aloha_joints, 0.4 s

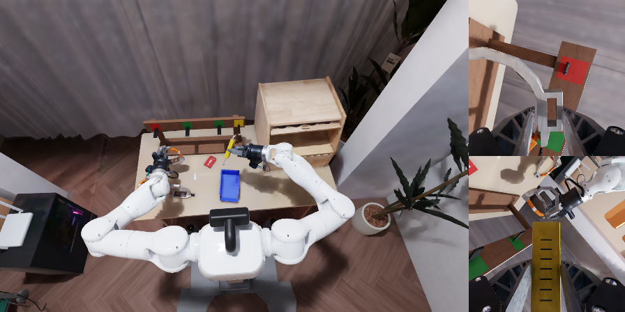R joints -43 -30 41 -107 -74 -35 -13, 461 -25 352, 34 91 -22, -66 40 63, 30. L joints 29 -11 2 -110 163 -25 -28, 549 338 237, 98 2 -19, 17 28 94, 26. Camera -148 -15 1333, 50 -2 -87, -6 -100 -1
[0.512, -0.200, 0.028, -1.913, 2.840, -0.440, -0.496, 0.30, -0.754, -0.527, 0.716, -1.874, -1.291, -0.610, -0.221, 0.35]

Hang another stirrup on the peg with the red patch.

[0.379, -0.306, 0.244, -1.589, 3.094, -0.320, -0.622, 0.00, -0.754, -0.526, 0.716, -1.875, -1.290, -0.610, -0.221, 0.00]
